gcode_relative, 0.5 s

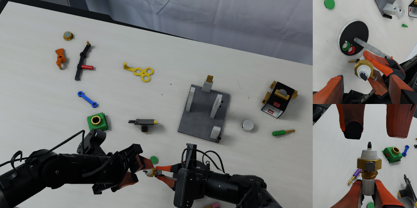R 228 -4 148, 8 89 -46, 94 8 32, 13. L 210 45 195, 30 -64 -71, 55 -49 67, 52. Camera 68 -32 895, 41 10 -91, 25 -97 0

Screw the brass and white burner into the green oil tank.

T1 G91 G1 X0.0 Y0.0 Z0.0 A0.0 B0.0 C0.0 S10.2
T2 G91 G1 X4.9 Y-10.8 Z-12.1 A0.0 B0.0 C0.0 S53.2
